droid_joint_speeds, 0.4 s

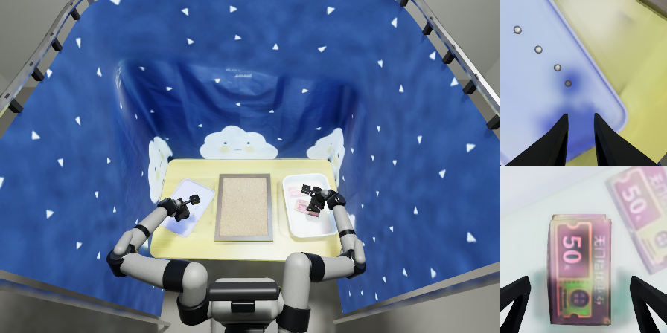R joints -22 53 -17 -87 -3 17 -72, 503 -337 72, 14 40 -91, 94 -35 0, 83. L joints -53 66 -64 -97 22 37 -46, 438 302 99, 10 -18 -98, -89 -46 0, 22. Camera -112 -25 1343, 56 0 -83, -2 -100 -1

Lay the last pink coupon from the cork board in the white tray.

[-0.01, 0.05, 0.00, -0.06, 0.04, 0.04, -0.01, 0.07, 0.00, 0.00, 0.00, 0.00, 0.00, 0.00, 0.00, 0.75]
